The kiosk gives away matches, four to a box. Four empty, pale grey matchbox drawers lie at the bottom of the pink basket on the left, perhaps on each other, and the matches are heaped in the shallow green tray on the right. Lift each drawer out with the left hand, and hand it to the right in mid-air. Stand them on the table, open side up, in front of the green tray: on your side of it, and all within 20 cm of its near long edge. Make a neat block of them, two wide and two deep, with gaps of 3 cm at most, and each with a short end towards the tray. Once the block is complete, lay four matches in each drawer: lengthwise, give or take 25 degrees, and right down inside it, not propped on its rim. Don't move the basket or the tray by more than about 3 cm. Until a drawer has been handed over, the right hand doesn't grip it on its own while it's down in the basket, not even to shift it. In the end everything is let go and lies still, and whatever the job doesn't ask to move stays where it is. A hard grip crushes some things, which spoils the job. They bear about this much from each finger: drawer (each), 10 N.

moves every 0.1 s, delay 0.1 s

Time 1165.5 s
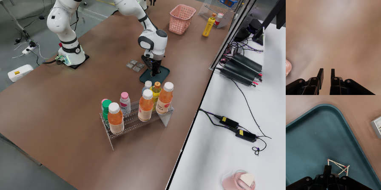C553 R536719461500600499453501588001e446581492 L531649596500600492401499487018e513548717

R497502501
R497502501
R497502501
R497502501
R497502501
R497502501
R497500501
R497499501
R497490501
R497480501
R494462503500493501499
R491443506500487501499
R482444513501473501499
R473451518502461501499
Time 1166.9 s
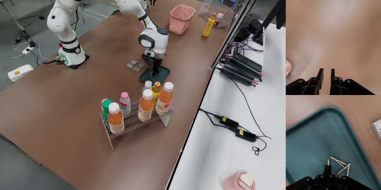C553 R536714460500600498448502585001e444579492 L531649596500600492401499487018e513548717

R463466521502453501499
R457478523502449501499
R457483523503448501499
R459483522503448500499
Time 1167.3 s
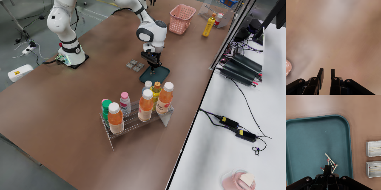C553 R531708465499600498416500554001e438573492 L531649596500600492401499487018e513548717

R462482519502451499499
R465481517502455499499
R469480514502463498499
R474480512502470498499
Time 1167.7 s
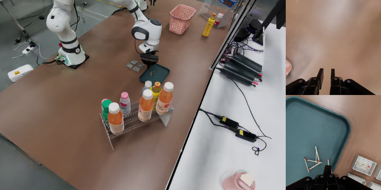C553 R523708470498600499401498510001e434569491 L531649596500600492401499487018e513548717

R480481507501480498499
R484481505501487498499
R487482503501492498499
R489483502501494498499
